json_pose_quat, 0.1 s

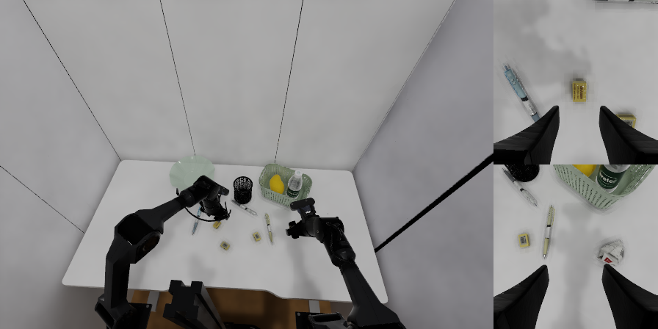R 290 -250 177, 44 14 -89, 32 -95 1, 59. L 355 67 81, 2 -4 -100, -48 -88 2, 42. Camera -83 -67 965, 63 2 -78, 5 -100 2
{"right": {"position": [0.290, -0.250, 0.177], "rotation": [0.033, -0.959, -0.157, -0.236], "gripper": 0.059}, "left": {"position": [0.355, 0.067, 0.081], "rotation": [0.014, 0.968, -0.248, 0.016], "gripper": 0.042}}

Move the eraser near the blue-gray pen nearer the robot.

{"right": {"position": [0.251, -0.241, 0.183], "rotation": [0.041, -0.956, -0.168, -0.237], "gripper": 0.060}, "left": {"position": [0.355, 0.068, 0.080], "rotation": [0.005, 0.967, -0.254, 0.012]}}
